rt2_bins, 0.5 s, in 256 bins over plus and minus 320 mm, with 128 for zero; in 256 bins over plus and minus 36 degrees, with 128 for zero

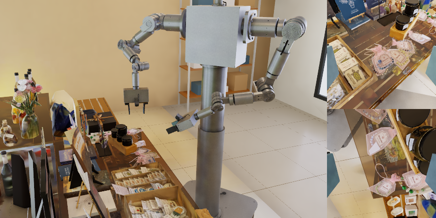R 117 -463 238, 0 0 -100, 64 -77 0, 82. L 254 -130 254, 17 -84 -52, -98 -20 0, 82. Base. Camera 1584 615 916, -81 -48 -34, -52 86 0

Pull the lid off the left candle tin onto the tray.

0 128 128 128 128 128 128 0 128 128 128 128 128 128 0 138 129 135
